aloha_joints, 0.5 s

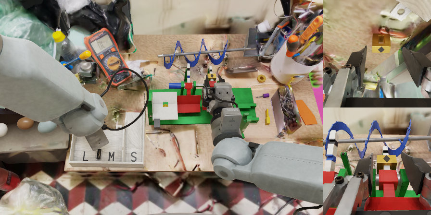R joints -23 60 -62 79 57 25 55, 574 -106 102, 96 4 -28, 4 -100 1, 35. L joints -33 -70 132 -92 -1 33 21, 479 295 42, 43 25 -87, -50 86 0, 47. Camera 103 46 844, 44 1 -90, 1 -100 -1
[-0.572, -1.228, 2.311, -1.610, -0.015, 0.584, 0.358, 0.51, -0.408, 1.044, -1.083, 1.376, 0.995, 0.443, 0.967, 0.38]

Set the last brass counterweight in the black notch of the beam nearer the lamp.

[-0.533, -1.233, 2.305, -1.550, -0.016, 0.559, 0.346, 0.51, -0.408, 1.044, -1.083, 1.376, 0.995, 0.443, 0.967, 0.39]
